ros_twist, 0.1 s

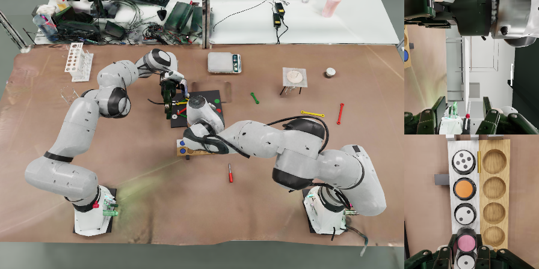R 299 56 41, 1 0 -100, -100 -6 -1, 29. L 374 195 171, -100 -3 -1, -1 0 100, 55. Camera -300 28 1286, 45 0 -89, 0 -100 0

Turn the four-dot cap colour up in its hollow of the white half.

right_twist: {linear: {x: 0.001, y: -0.002, z: -0.015}, angular: {x: 0.00, y: 0.00, z: 0.00}}
right_gripper: {position: 0.000}
left_twist: {linear: {x: 0.000, y: 0.000, z: 0.000}, angular: {x: 0.00, y: 0.00, z: 0.00}}
left_gripper: {position: 0.056}
